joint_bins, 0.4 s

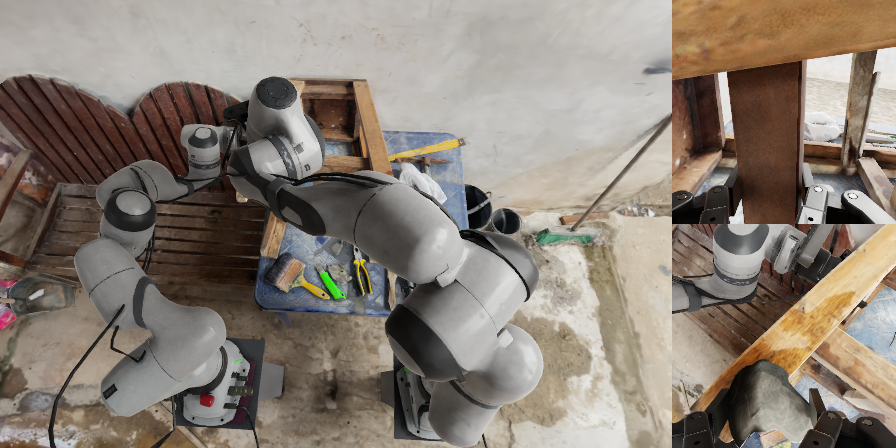R joints 67 9 -24 -106 12 134 1, 482 183 449, 19 29 -94, 58 -80 -14, 68. L joints -138 -83 126 -72 -24 119 111, 731 164 188, 9 -97 -21, -99 -11 12, 48. Camera -21 -47 1244, 40 3 -92, 5 -100 -1

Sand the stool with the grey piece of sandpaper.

128 134 130 134 128 127 133 79 128 128 128 128 128 128 128 24
